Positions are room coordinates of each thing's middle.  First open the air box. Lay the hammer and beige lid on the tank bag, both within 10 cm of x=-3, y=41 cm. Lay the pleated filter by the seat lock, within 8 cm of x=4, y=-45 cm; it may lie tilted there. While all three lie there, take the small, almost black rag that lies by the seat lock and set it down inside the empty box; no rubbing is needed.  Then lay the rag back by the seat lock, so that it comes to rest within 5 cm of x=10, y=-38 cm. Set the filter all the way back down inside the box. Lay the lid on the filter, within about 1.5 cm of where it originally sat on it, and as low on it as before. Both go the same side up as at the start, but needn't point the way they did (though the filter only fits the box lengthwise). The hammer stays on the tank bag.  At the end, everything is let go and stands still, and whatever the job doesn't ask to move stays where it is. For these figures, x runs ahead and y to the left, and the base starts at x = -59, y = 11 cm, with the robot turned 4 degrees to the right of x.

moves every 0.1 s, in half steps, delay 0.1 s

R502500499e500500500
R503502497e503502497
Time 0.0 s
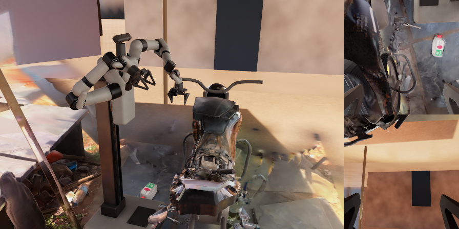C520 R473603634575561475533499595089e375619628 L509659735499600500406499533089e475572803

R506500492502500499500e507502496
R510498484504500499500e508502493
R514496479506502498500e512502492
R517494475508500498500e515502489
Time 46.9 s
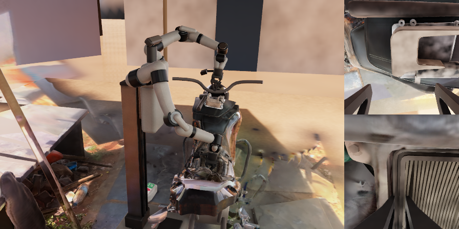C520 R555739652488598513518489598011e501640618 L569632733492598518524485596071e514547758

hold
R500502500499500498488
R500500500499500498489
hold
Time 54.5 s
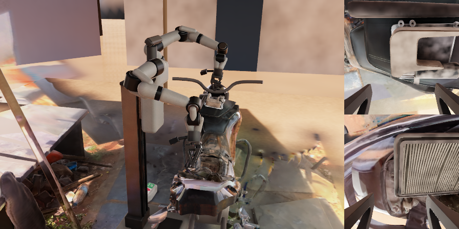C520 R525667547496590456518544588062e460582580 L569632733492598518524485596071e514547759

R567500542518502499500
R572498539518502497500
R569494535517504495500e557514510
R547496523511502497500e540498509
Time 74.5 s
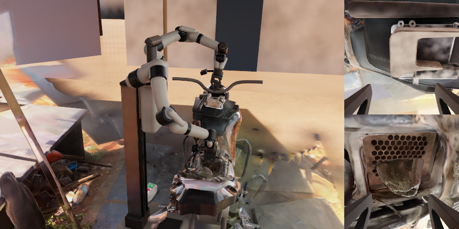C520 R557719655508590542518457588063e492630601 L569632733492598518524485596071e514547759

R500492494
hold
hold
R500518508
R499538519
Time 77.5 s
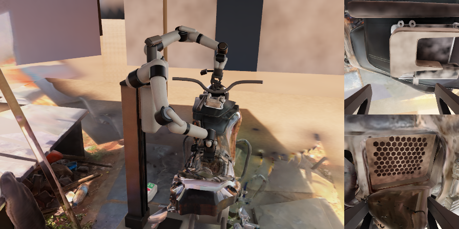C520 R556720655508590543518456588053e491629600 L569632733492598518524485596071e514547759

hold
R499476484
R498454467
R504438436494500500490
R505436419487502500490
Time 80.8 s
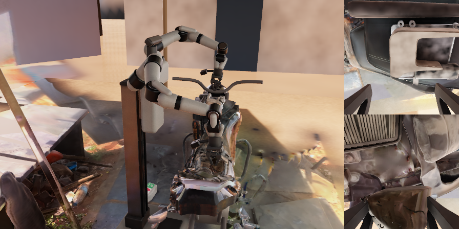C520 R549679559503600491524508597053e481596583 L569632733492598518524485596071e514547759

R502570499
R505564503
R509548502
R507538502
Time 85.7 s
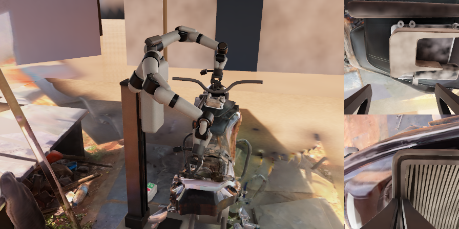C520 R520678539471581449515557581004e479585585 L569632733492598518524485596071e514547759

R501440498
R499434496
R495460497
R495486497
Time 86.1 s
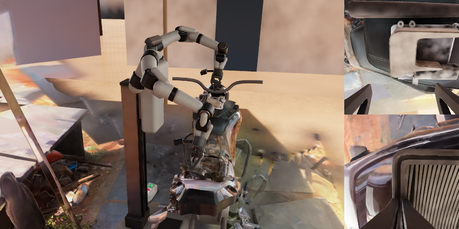C520 R522667538472581448516557581004e477580585 L569632733492598518524485596071e514547759

R494500500
R494504502
R494504502
R496502501
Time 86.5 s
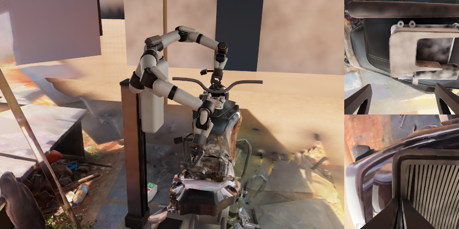C520 R521667538472581448516557580004e477579585 L569632733492598518524485596071e514547759

hold
hold
hold
R503500510509498495497
R506500521515494489497
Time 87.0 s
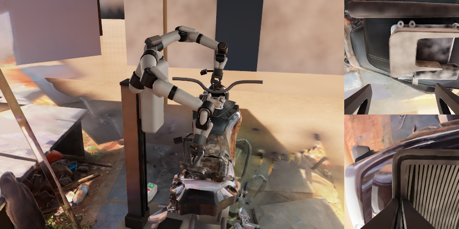C520 R521668540472582451516555582004e475579585 L569632733492598518524485596071e514547759

R513500528524492482497
R517496528527492477497
R519496536527494477497
R520500544527494479497
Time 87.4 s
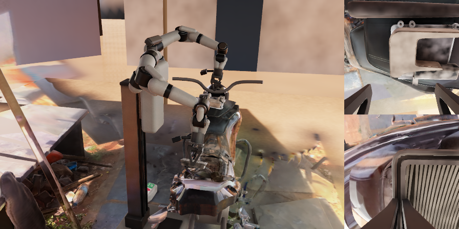C520 R523668546484592464517539591004e470577584 L569632733492598518524485596071e514547759

R528506552523496485497
R531508555514498492497
R536512564511498495497
R540516569508498498497
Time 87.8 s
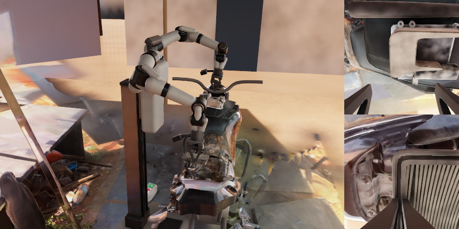C520 R527670558492597477518524595004e469577584 L569632733492598518524485596071e514547759

R540516569506498500497
R541512567506498500497
R541514565506498500497
R538518564506500500497
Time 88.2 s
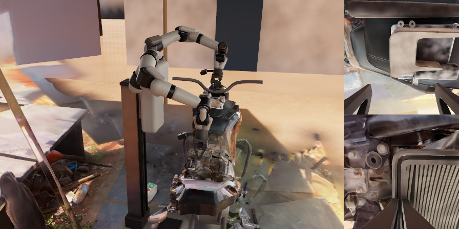C520 R532673571491598481516520597004e473579584 L569632733492598518524485596071e514547759

R535524560 L497524505
R533526559504500499497 L495544510499502498500
R531530560504500501497 L488562510500504500500
R531534560504500501497 L488564510
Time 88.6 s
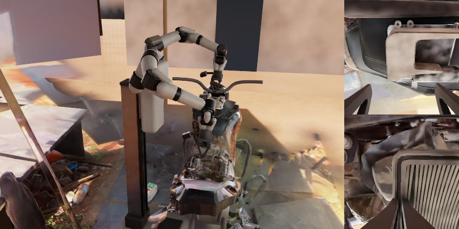C520 R538679584489598485516517597004e480583586 L568639735493598519525483595071e514550760

R527540561 L490564507498502501500
R522544560504500501497 L490564509498502499500
R520546559 L490556507
R519546557 L492546507
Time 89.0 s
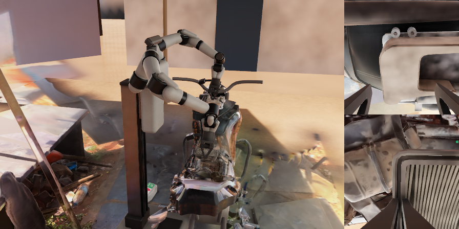C520 R542687595489598486516515598004e486588587 L567651737494598519526483595071e516553763

R520546559504500501497 L493538504
R520546559 L495534504
R519546557 L496520501
R520546559504500501497 L496510499
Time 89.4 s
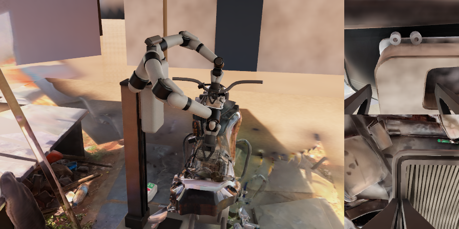C520 R545695604488598488515514598004e490594590 L567656738494598519526483595071e518556764

R518548559 L498504499500502500463
R520548559 L498504499500502500463
R523546562502502501497 L498488499498500501478
R522546560 L498472499498500501487
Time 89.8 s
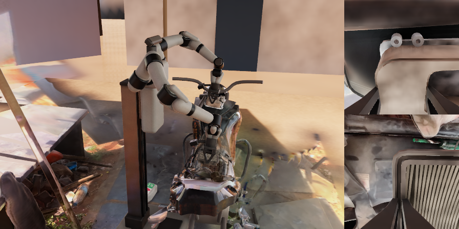C520 R547704615486598489515513598004e496602593 L567656738494598519527483595048e518556764

R523546562504502501497 L498458501500500500487
R525544561 L502448501501500498487
R524544559 L502466501
R524546558501500498497 L503486503
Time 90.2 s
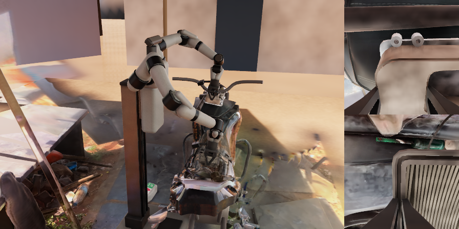C520 R550714628484598491516511598003e502611600 L566649737494598518527484595048e515553764

R518550553 L502498506
R513556548 L500498506
R509552550504500499497 L499498504
R509544556506500498497
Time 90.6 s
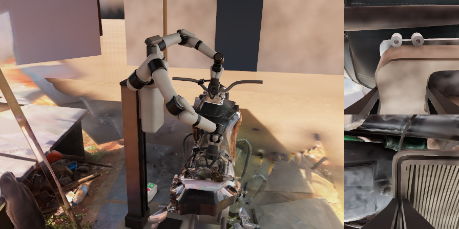C520 R551725636483598491516512598003e505619607 L566649738494598518527484595048e515553764

R513526563508502498497
R515514571511502497497
R512518565515502495497
R509520558518502497497
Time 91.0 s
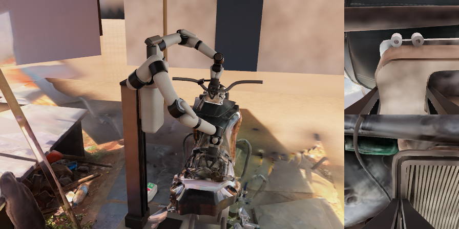C520 R553729644485599494517508598003e507624612 L566649738494598518527484595048e515553764

R503516539512500498497
R501518523514500498497
R501524518520502496497
R499522517516502499497
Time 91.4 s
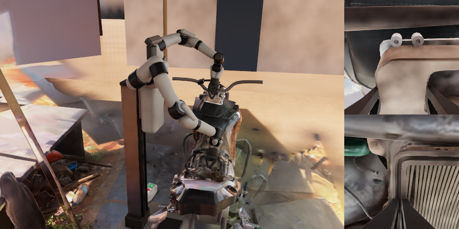C520 R554733650487599506518496598003e507627615 L566648738494598518527484595048e515553764

R499518511510500499497
R502514512508500498497
R502514512508500498497
R501512510506500498497
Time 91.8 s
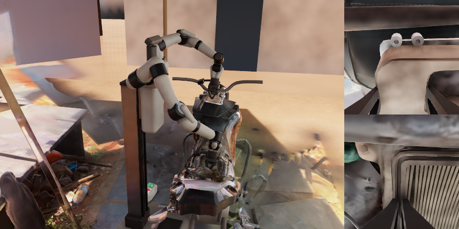C520 R554736651488599511519492598003e507629616 L566648738494598518527484595048e515553764

R501512510
R503512510
R503512510504500501497
R505508509
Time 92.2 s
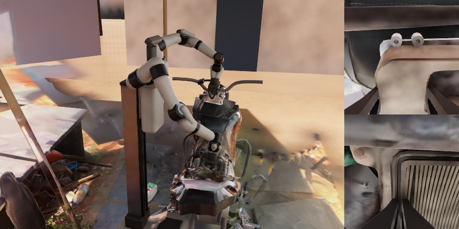C520 R554739651488599512519491598004e507630617 L566648738494598518527484595048e515553764

R505502509
R505498509
R504498507
R503500503
R503500503
R504500505
R504500505
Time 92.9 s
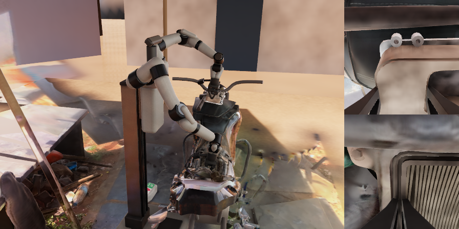C520 R554739652487598513519490598004e508631619 L566648738494598518527484595048e515553764

R504500505
hold
hold
hold
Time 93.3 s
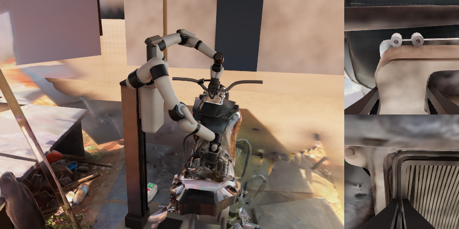C520 R554739653488598513519489598004e508631619 L566648738494598518527484595048e515553764

hold
R499500498499500498514 L497502476
R499498498500500500509 L493502450
R499492496500500500505 L492502427
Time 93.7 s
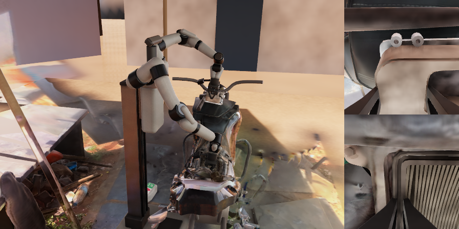C520 R554739652488598513519489598013e508631618 L566648735494598519525484595048e515552763

R501484496 L488502420
R502464491 L487504422
R506448486 L486506425
R509438474498500499540 L485506423
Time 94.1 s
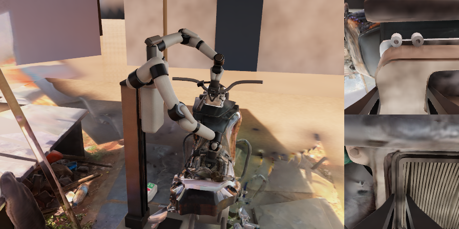C520 R555733653488598515519488597012e507628614 L564648720494598518525484595048e519551757

R504440463498500499540 L485504423
R493448448496500501540 L485506423
R488454439496500501540 L486506421
R485456438496500501530 L488510420
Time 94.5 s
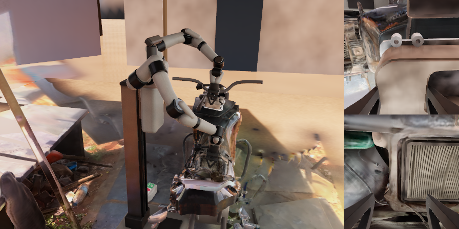C520 R555722645489598515519488597074e504621606 L562649706494598519525483595048e524551751

R484454440496500501513 L485518423498502501490
R485454442 L484528426497502503490
R485454444 L482534428
R485454444 L485538429497500503490
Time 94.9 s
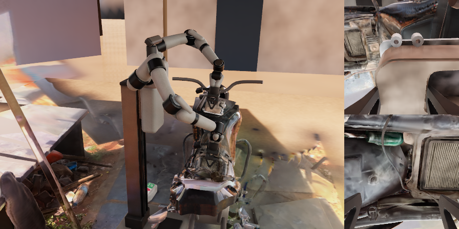C520 R554713635489598513519489598087e500613599 L559653692494598517526485595048e529553744

R484454446 L490542434496498501490
R484454446 L490548440496496501490
R484454448 L488552441494498502490
R484454448 L488554441492498502490
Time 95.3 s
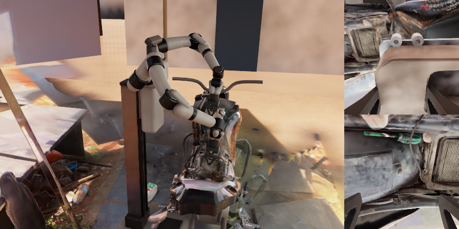C520 R551704624489599513519490598087e496605594 L558662681493598516524486596048e536558737

R487452450 L490556440492498502490
R489450449 L491556442494498502490
R489450449 L490556440492498502490
R491450450 L490556438492498502490
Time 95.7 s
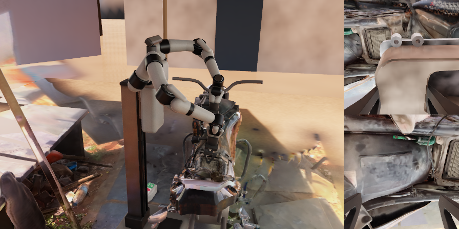C520 R549696615488598513519490598087e493599591 L557671673492599513522489597048e541565731

R491450450 L490556440492498502490
R489450451 L488556439492498502490
R489450449 L488554439492498502490
R491450448 L488554439492498502490e511548453
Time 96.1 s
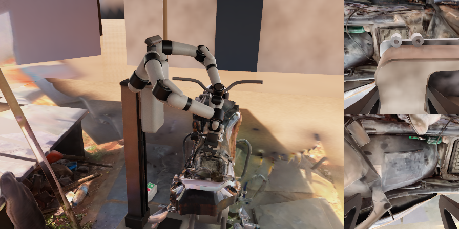C520 R547687606488598514519488597087e489593588 L557682663490599510520493598048e545575724

R490452445 L486554440492498502490e509548453
R490452445 L484556440494498502490
R488452445 L485556444494498502490
R490456447 L484556440492496502490
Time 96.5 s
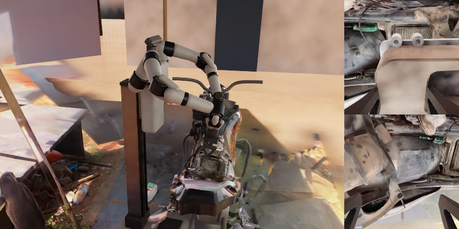C520 R545676596488598515518487598087e486588587 L556694652489599507518495598048e546586714

R489460449 L485552436490496503490
R491478469 L486554440492498502490
R494492487 L483558443492498502490
R497498497 L480564460492500502490
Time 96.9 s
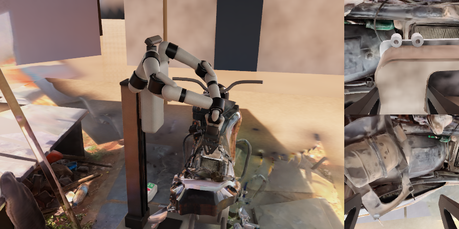C520 R544671590489598514519488598087e484586586 L556705643489599503515499599048e545597708

L477568473495500504490
Re506486506 L482568497
Re509484508 L481566508
R505498496 L483552528499502502490
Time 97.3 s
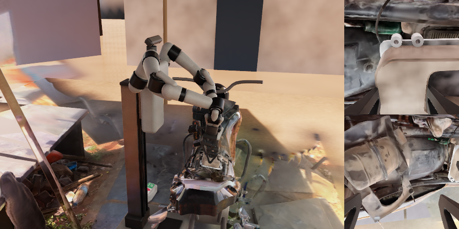C520 R543671589487598514519489598087e484585586 L554718642488599501514500599048e544607704

R507498504 L488542543502502501490
L496528549506502498490
L499522551508502498490
L493518533508504500490
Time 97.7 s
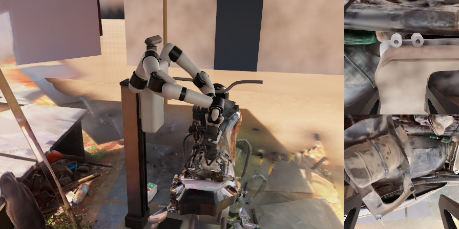C520 R544670589489598514519489598087e484584586 L553725652488599506514496599048e543610706

L496516522510504499490
R498504499e509488508 L491520511512502498490
R499502496e509486510 L486522502512504498490
R503496497 L484516494506504500490
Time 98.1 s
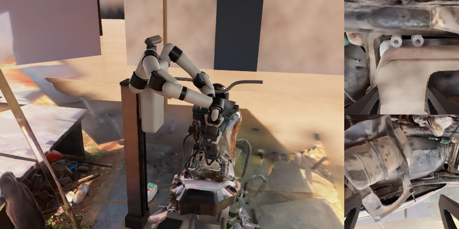C520 R543671589487598514519489598087e485583587 L554728657490598515515487598048e543611706

R504496501 L489506491
L492502494498502501523
R498502499 L494500495498502501523
L496490493498502501517
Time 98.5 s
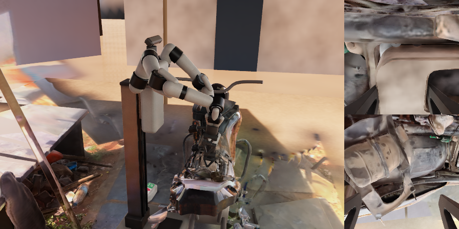C520 R544670589489598514519489598087e485582587 L553729657490598516516486598068e542612705

L498480494
L501454489500500500519
L506436492502500499519
Re509490508 L511452495499500498510
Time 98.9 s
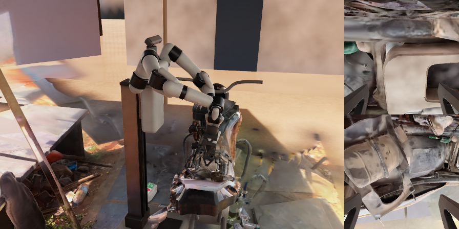C520 R544670589489598514519488597087e485581588 L552721655489598516517486598087e543607706

Re509488510 L511454495e506458500
R504498499 L505452494e504458501
R504496501 L505450488
L509456487
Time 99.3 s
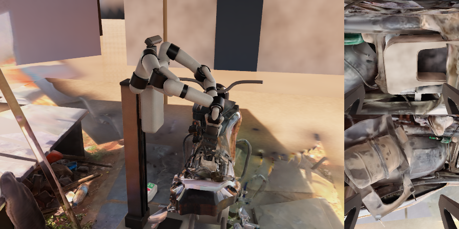C520 R544670589488598514519488598087e486580589 L554712654490598516518486597087e545599707

L505470496
L503476497
L500480494
Re509492508 L500482492
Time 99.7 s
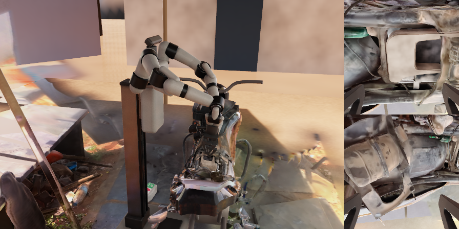C520 R544670589489598514519488598087e486580589 L555707654490598516517486597087e545595707

Re509490510 L498484494
R503498497 L496486495
R504498499 L497486497
L496486495
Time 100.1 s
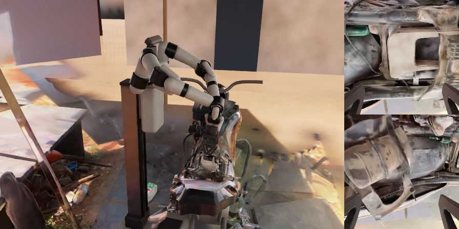C520 R544670589488598514519489598087e487579590 L555704653490598516517486597087e546593708

L498488494
L498490494
L497494497
L495498497
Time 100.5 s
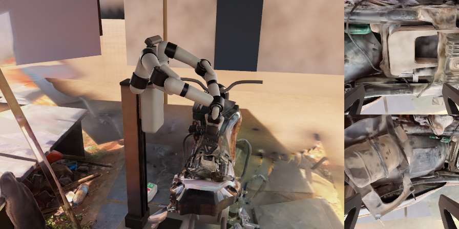C520 R544670589489598514519488598087e487578590 L556703653491598516517486598087e546592708

L495498497
L495498497
L497498497
hold
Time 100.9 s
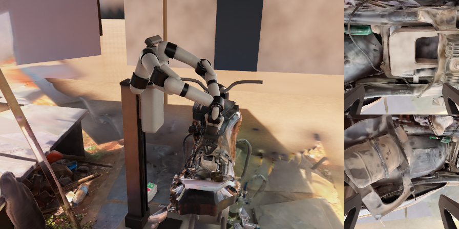C520 R544670589489598514519488598087e487578590 L555702653490598516517486598087e546592708

hold
hold
hold
hold
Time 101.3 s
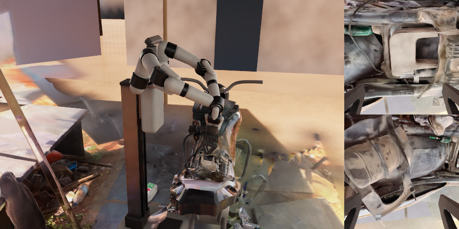C520 R544670589489598514519488598087e487578590 L555702652490598515517486598087e546592708

hold
hold
hold
hold
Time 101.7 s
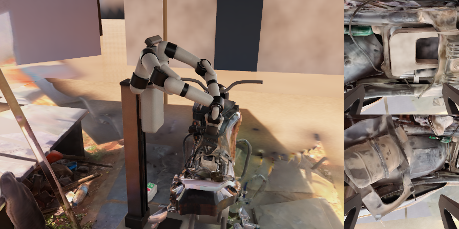C520 R544670589489598514519488598087e487578590 L555702652490598515517486598087e546592708

hold
hold
hold
hold
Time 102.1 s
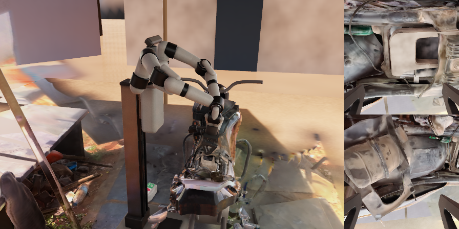C520 R544670589489598514519488598087e487578590 L555702652490598515517486598087e546592708

done
